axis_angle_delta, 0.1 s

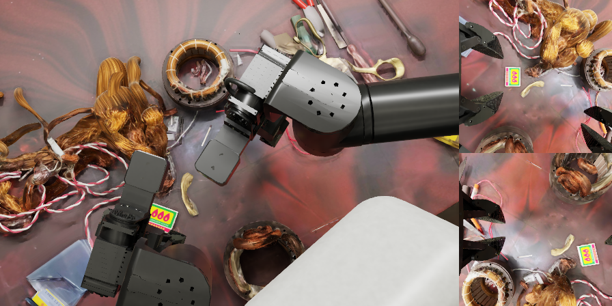R 373 -84 59, 0 0 -100, 85 53 0, 26. L 307 129 56, 18 -18 -97, -71 -70 0, 66. Camera 159 63 1154, 18 -9 -98, -43 -90 0

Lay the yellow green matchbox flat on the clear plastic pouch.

right position: 0.0 0.0 0.0; rotation: -0.12 -0.96 -0.26 0.1; gripper: 2.6
left position: 0.7 -1.1 -2.1; rotation: -0.49 0.85 -0.21 0.4; gripper: 6.5
